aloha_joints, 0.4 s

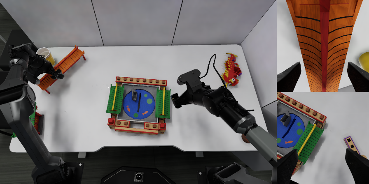R joints 28 76 -52 -3 39 3, 298 -166 204, 48 22 -85, 42 -91 0, 85. L joints 21 132 -107 -16 61 -115, 478 441 69, 20 -15 -97, 60 80 0, 85. Camera 2 -5 852, 42 2 -91, 1 -100 -2
[0.359, 2.298, -1.875, -0.281, 1.073, -2.005, 0.85, 0.496, 1.327, -0.899, -0.060, 0.681, 0.056, 0.85]

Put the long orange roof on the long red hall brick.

[0.358, 2.294, -1.857, -0.282, 1.051, -2.001, 0.86, 0.496, 1.327, -0.899, -0.060, 0.681, 0.056, 0.86]
